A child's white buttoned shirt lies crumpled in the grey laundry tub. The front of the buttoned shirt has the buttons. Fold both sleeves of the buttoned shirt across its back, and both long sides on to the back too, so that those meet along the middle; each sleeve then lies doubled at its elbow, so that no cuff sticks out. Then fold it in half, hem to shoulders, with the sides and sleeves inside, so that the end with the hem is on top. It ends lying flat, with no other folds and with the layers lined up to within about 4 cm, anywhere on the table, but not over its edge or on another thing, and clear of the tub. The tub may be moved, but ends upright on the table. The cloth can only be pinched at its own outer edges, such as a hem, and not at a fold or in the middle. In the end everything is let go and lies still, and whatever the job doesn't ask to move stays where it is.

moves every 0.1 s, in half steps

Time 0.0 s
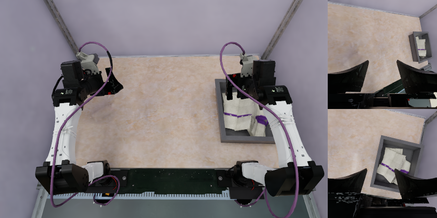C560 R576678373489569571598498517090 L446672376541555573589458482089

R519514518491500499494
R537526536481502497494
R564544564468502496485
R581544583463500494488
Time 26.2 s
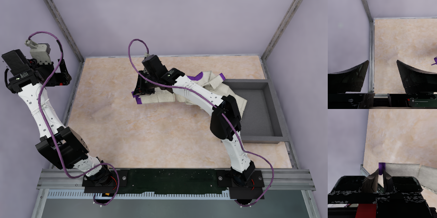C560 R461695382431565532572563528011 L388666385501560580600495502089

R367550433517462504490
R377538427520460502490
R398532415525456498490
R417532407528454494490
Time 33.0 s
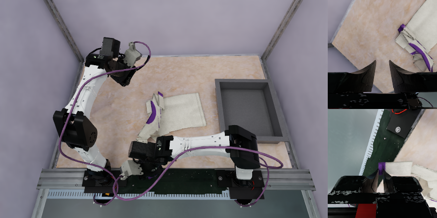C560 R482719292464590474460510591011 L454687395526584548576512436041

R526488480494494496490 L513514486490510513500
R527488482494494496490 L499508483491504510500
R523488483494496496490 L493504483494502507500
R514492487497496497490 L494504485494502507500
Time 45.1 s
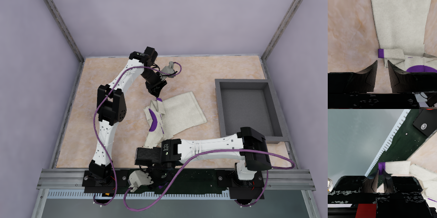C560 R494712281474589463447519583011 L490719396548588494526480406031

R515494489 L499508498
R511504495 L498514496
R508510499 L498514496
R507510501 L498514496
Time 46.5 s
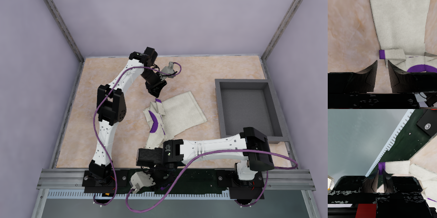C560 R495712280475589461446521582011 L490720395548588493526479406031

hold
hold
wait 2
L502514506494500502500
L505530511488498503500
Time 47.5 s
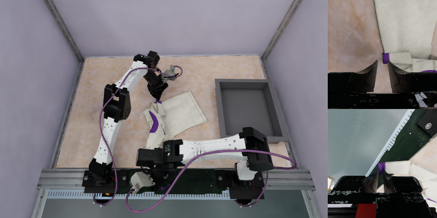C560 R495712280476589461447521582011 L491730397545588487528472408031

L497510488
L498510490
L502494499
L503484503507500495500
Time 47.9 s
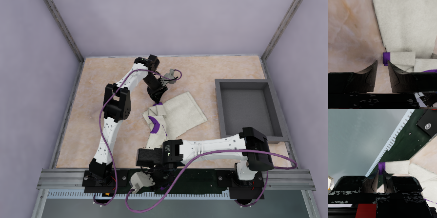C560 R495712280475589461447521582011 L490735395544588483529469410031

L502478506507500495500
L502476506507500495500
L501472506507500497468
L501472506508500499468
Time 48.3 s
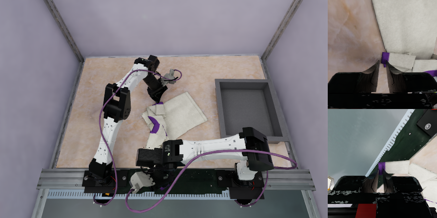C560 R495712280475589461447521582011 L490735394545588483528468410019

L498474505508500499481
L498480505506500499488
L497484503504500500488
L498486505504500500488
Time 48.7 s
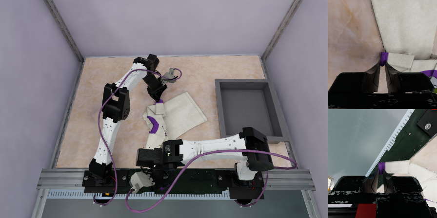C560 R495712280475589461447521582011 L490733395546587485528469409012

L497492503
L497496503
L497488503
L496480502
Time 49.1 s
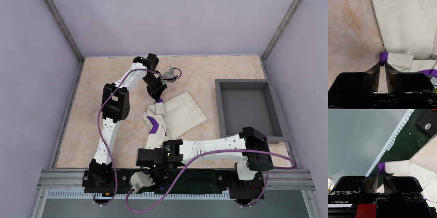C560 R495712280475589461447521582011 L490732395546588486528470409012

L496480502
L499482503
L498484501
L499486498
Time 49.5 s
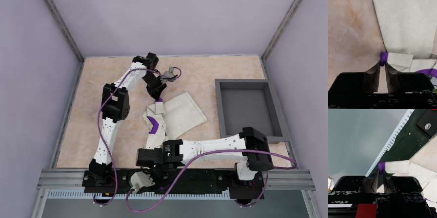C560 R495712280475589461447521582011 L490731396546588487529471409012

L500486500
L500488500
L500490500
L499496498
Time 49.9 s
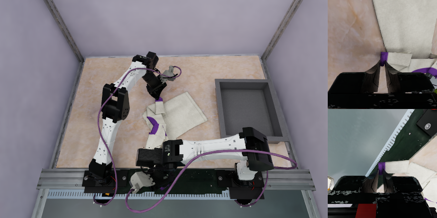C560 R495712280475589461447521582011 L490729396546588487529471409012

hold
hold
hold
hold
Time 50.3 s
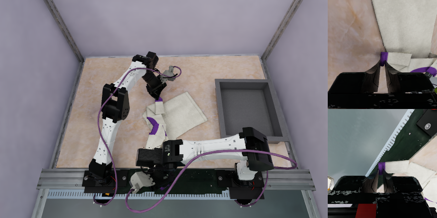C560 R495712280475589461447521582011 L490729395546588486529471409012

hold
hold
hold
hold
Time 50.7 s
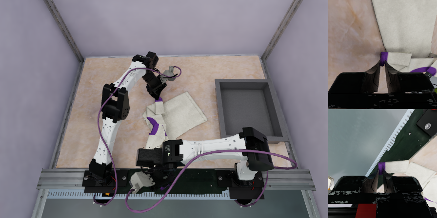C560 R495712280475589461447521582011 L490729395546588486528471409012

hold
hold
hold
hold
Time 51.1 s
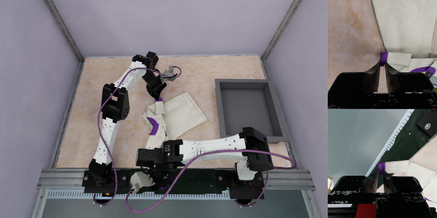C560 R495712280475589461447521582011 L490729395546588486528471409012

hold
hold
hold
hold
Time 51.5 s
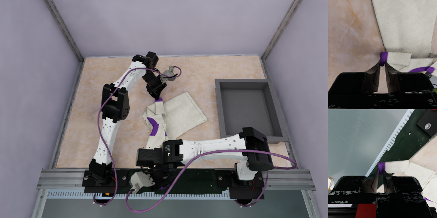C560 R495712280475589461447521582011 L490729395546588486528471409012

hold
hold
hold
hold
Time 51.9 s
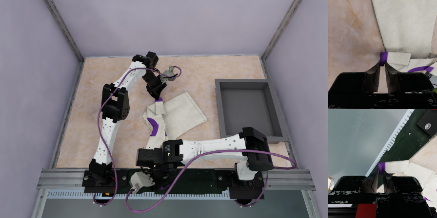C560 R495712280475589461447521582011 L490729395546588486528471409012

hold
hold
hold
hold
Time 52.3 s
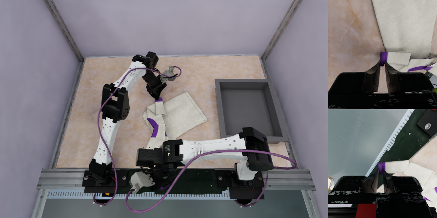C560 R495712280475589461447521582011 L490729395546588486528471409012

hold
hold
hold
hold
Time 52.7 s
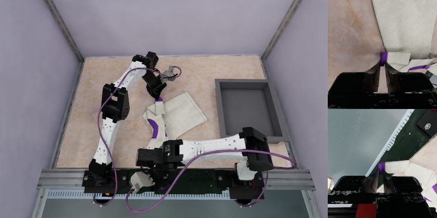C560 R495712280475589461447521582011 L490729395546588486528471409012

hold
hold
hold
hold
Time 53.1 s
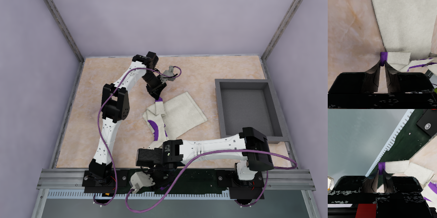C560 R495712280475589461447521582011 L490729396546588487528471409012

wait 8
L500490500
L500478500
R503496503 L496458502502500499490
R506494504 L491448499503498501490
R517484508 L475442502506496499490
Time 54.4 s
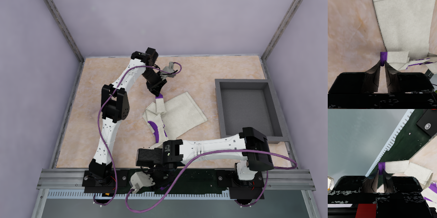C560 R495712280475589461447521582011 L490724398548587490528474408012

R527474512 L462434508513496499490
R543458519503500501490 L446418521525494498490
R556444524 L435406530535492496490
R565434531504498505490 L428408535541492495490
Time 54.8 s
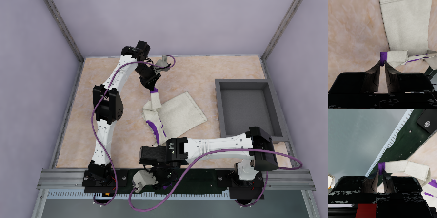C560 R499707281474589462446520582011 L483711401550587501532483407012

R571436533 L430416545548492495490
R569446529 L440432552546494496490
R566454526505498496490 L449444553544494496490
R553464521 L463460546534496498490
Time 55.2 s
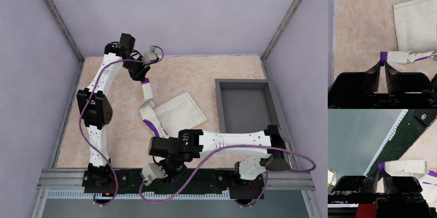C560 R506701285473589463446518582011 L473700406552583520536500407012

R541468515 L474474535528498499490
R527474512 L487486525520500500490
R517476510 L494496516512500502490
R511478511 L498500512507500501490
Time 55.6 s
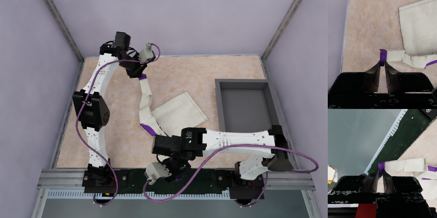C560 R510699286476590463446519582011 L470696409553580528536508407012

R508478509502498506490 L499502509
R506478508502498506490 L499502507
R506478508502498506490 L499502507
R503478507502500506490 L499504507
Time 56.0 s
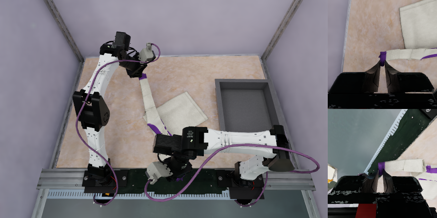C560 R511698286475590464446518582011 L470696410553580529536509407012

R501484506 L499502503
R501492502
hold
hold
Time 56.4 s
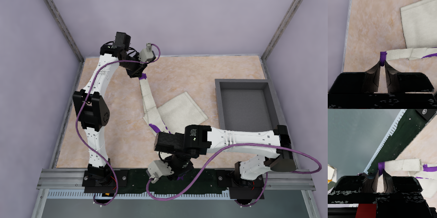C560 R511696287474590464445517582011 L470697410552580530537510408012

hold
hold
hold
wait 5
R506492519501498502490 L485490511502496499490
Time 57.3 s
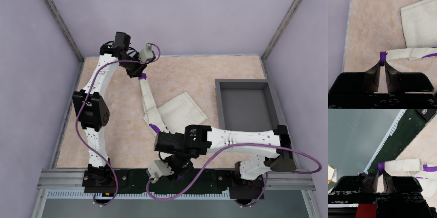C560 R511696287474590464445517582011 L470696410552580530537511408011

R513484540502494504490 L469476524506492499490
R525468570502490506490 L445458543510484498490
R535456587501486508490 L425438558514480498490
R544448592501480508490 L415432567516476497490
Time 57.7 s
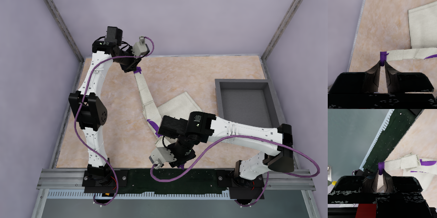C560 R513691300470590468446512583011 L462686416551576541543518412011

R550448592499476507490 L413450570512474497490
R552452586503472512490 L414472568515474496490
R553456584505470517490 L414482568523474492490
R554458581513468525490 L414476568531474491490
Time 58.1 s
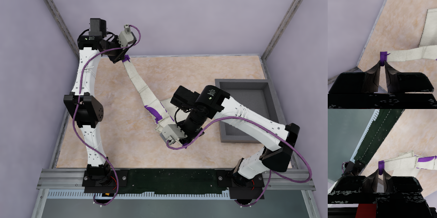C560 R520683318464589472441501580011 L448680425546570554554526420011

R550454581520466533490 L413448576541472489490
R546452582530466535490 L416408584554472488490
R542446582539466535490 L416390588561474489490
R535446572539470531490 L424398581559476490490
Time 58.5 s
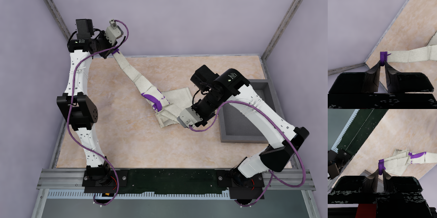C560 R527677333455587481435483574011 L437675434541559570563537432011

R528450564537472525490 L430410576554478490490
R518464542530476520490 L448430561542484491490
R512474528527480517490 L460440550530488494490
R503486507516484513490 L476452534522492495490
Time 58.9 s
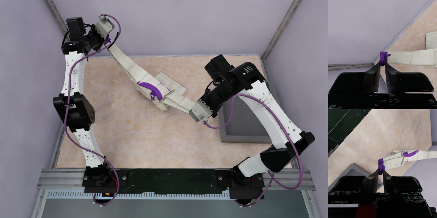C560 R532671344447585494432462562011 L427666442535543583570547446011

R497490499509488511490 L487466525515494494490
R493498494501492508490 L491476524511496495490
R492504492496494506490 L492482521509496496490
R493506494495496504490 L491484519507496497490
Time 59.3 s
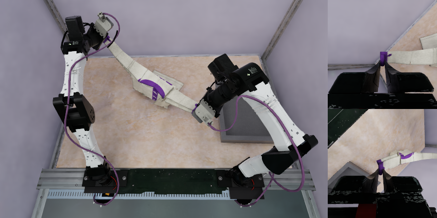C560 R532669344446584496431457558011 L427664443535541584570548448011

R495506493495498504490 L491484519507496497490
R495508493495498504490 L490486517507496497490
R498508494 L492496517
R498502496 L495512513
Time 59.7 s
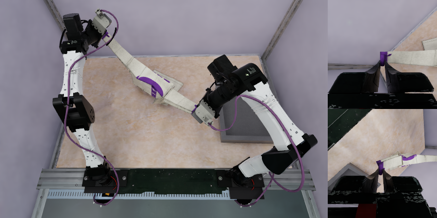C560 R532670344445583494430458558011 L426660444534536587571550451011

L497518508
L499514503
L501504497
hold
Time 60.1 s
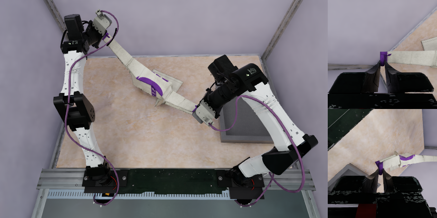C560 R532670343444582494431457558011 L426662446534537586572549451011

hold
hold
hold
hold
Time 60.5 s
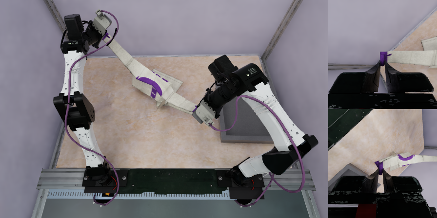C560 R532670343444582494431457558011 L426662446534537587572549451011

hold
hold
hold
hold
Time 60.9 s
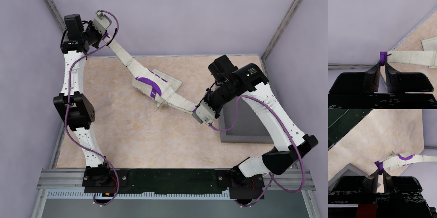C560 R532670343444582494431457558011 L426662446533537587572549451011

hold
hold
hold
hold
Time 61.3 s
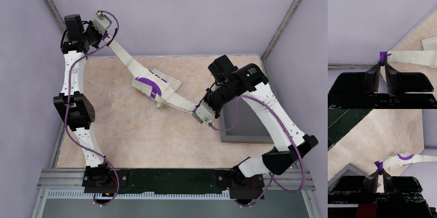C560 R532670343444582494431457558011 L426662446534538586572549451011

hold
L501496497
L501494497
L501494497
R500506500495498493490 L489502479491496499490
R500512496490496487490 L476510460484492498490
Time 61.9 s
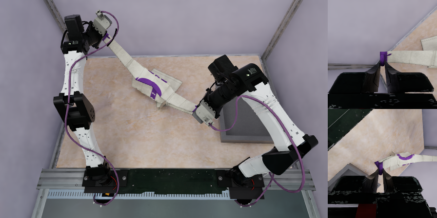C560 R532670343444582494431457558011 L426663446533538586572548451011

R502520490492494486490 L457524431471484497490
R507530486496490486490 L442532410461478495490
R510534478498488486490 L429542396454472494490
R510540472497486482490 L426554388449470492490
